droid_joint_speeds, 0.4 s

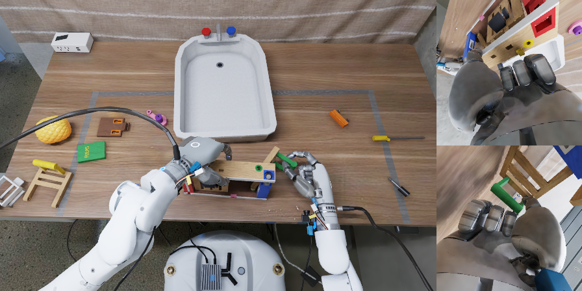R joints -83 -8 3 -102 -12 19 -5, 491 -181 100, 60 77 -22, -78 63 6, 10, tips -44 -152 230, -43 -168 230, -20 -142 134, 1 -143 131, 21 -149 123. L joints 50 39 33 -142 51 33 -50, 434 -4 165, -2 -26 -96, 100 -9 0, 45, tips -69 139 220, -70 197 221, -32 149 122, -11 150 120, 9 156 112. Camera 158 9 845, 46 1 -89, -1 -100 -1

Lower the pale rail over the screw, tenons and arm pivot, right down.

[0.00, 0.00, 0.00, 0.00, 0.00, 0.00, 0.00, 1.00, 0.000, 0.000, 0.000, 0.000, 0.000, 0.000, 0.000, 0.000, 0.000, 0.000, 0.000, 0.000, 0.000, 0.000, 0.000, 0.00, 0.01, -0.01, 0.01, -0.03, -0.03, 0.02, 1.00, 0.000, 0.000, 0.000, 0.000, 0.000, 0.000, 0.000, 0.000, 0.000, 0.000, 0.000, 0.000, 0.000, 0.000, 0.000]
